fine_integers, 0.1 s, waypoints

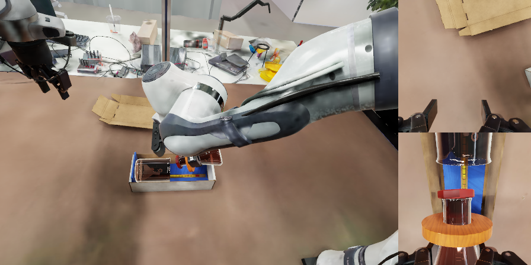R 358 -101 152, -1 -36 -93, 100 0 -1, 53. L 515 341 281, 0 0 -100, -41 -91 0, 64. Camera 3 2 717, 63 -16 -76, -9 -99 13
35810,-10102,15166,20166,20292,-3952,5350,51501,34094,28084,-30689,6558,57,6396

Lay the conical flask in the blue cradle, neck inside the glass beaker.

36293,-9410,9818,19501,19546,-4817,1382,51532,34031,28045,-30695,6599,-50,6445
